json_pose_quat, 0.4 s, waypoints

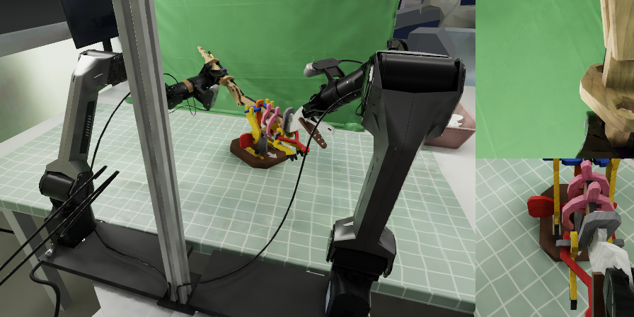R 358 -167 214, 45 60 -66, 81 -59 0, 8. L 583 152 206, 86 -52 5, 27 35 -90, 22. Camera -390 -207 531, 81 25 -54, 29 -96 0
{"right": {"position": [0.358, -0.167, 0.214], "rotation": [0.185, -0.813, -0.412, -0.368], "gripper": 0.008}, "left": {"position": [0.583, 0.152, 0.206], "rotation": [0.489, -0.196, 0.660, -0.536], "gripper": 0.022}}

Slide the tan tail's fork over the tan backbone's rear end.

{"right": {"gripper": 0.005}, "left": {"position": [0.576, 0.142, 0.207], "rotation": [0.494, -0.190, 0.654, -0.540], "gripper": 0.000}}
